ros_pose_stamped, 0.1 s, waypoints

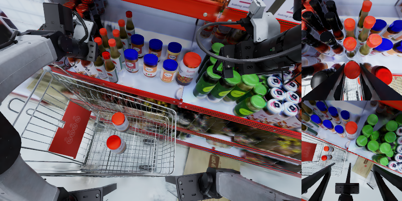R 277 -269 311, 45 2 -89, 2 -100 -1, 98. L 522 141 158, 65 -24 -72, -35 -94 0, 32. Camera 61 -9 583, 45 -11 -88, -12 -99 6
right_pose: {position: {x: 0.2767, y: -0.2690, z: 0.3107}, orientation: {x: -0.973, y: -0.009, z: -0.230, w: 0.008}}
right_gripper: {position: 0.0982}
left_pose: {position: {x: 0.5220, y: 0.1412, z: 0.1578}, orientation: {x: 0.914, y: -0.163, z: 0.366, w: 0.066}}
left_gripper: {position: 0.0322}

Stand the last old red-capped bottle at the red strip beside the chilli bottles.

right_pose: {position: {x: 0.2768, y: -0.2689, z: 0.3108}, orientation: {x: -0.973, y: -0.010, z: -0.230, w: 0.008}}
left_pose: {position: {x: 0.5181, y: 0.1391, z: 0.1510}, orientation: {x: 0.916, y: -0.160, z: 0.361, w: 0.069}}
left_gripper: {position: 0.0000}
